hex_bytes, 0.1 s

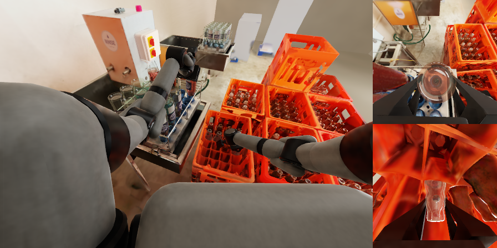R 325 702 440, 46 89 -1, 3 0 100, 37. L 31 344 659, 28 66 69, 92 0 -38, 57. Base. Camera 871, 1 74 67, 100 -1 0

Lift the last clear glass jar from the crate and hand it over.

800800800800800800FFF800800800800800800C2B800800800
